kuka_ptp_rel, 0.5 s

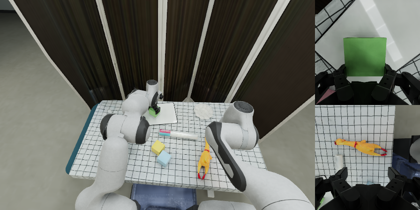R joints 0 -42 -1 -153 0 112 46, 331 -257 321, 1 1 -100, -100 3 -1, 85. L joints -11 45 1 -86 0 131 -22, 703 129 73, 0 1 -100, -54 -84 -1, 65. Camera -44 38 1094, 62 4 -78, 7 -100 0

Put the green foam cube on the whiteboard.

L: PTP_REL {A1 0.12, A2 0.72, A3 -0.05, A4 -0.45, A5 -0.29, A6 1.30, A7 0.01}
L: GRIP(32.0)
